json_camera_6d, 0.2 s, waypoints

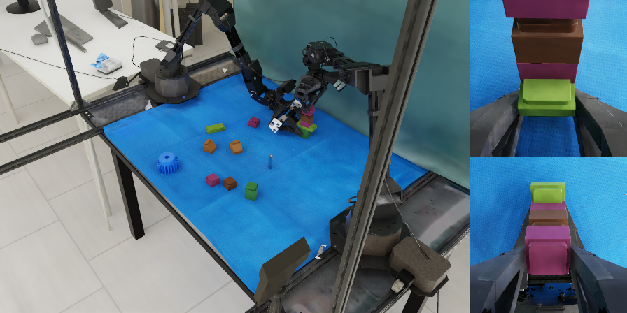R 242 -160 1401, 0 76 65, -61 52 -60, 31. L 232 -91 1469, 74 66 -14, -59 52 -62, 31. Camera 891, 0 -77 -64
{"right": {"position": [0.242, -0.160, 1.401], "rotation": [0.794, 0.392, -0.465, -0.608, 0.517, -0.603], "gripper": 0.031}, "left": {"position": [0.232, -0.091, 1.469], "rotation": [0.337, -0.538, -0.773, -0.585, 0.523, -0.619], "gripper": 0.031}}

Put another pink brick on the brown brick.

{"right": {"position": [0.242, -0.157, 1.402], "rotation": [0.794, 0.391, -0.467, -0.609, 0.515, -0.604], "gripper": 0.016}, "left": {"position": [0.232, -0.091, 1.469], "rotation": [0.339, -0.538, -0.772, -0.584, 0.523, -0.621], "gripper": 0.016}}
